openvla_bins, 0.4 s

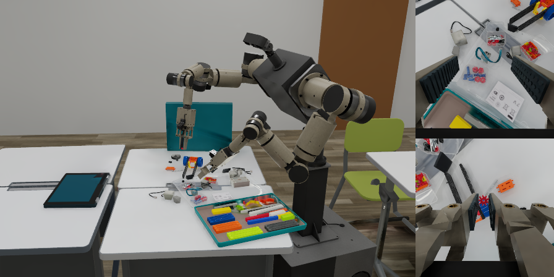R -118 36 1956, -11 98 18, -83 -19 53, 14. L -8 144 1670, -53 53 66, 64 -27 72, 67. Camera 833, 0 -94 -34

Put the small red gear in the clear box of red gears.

153 113 77 115 122 135 36 128 128 128 128 128 128 224
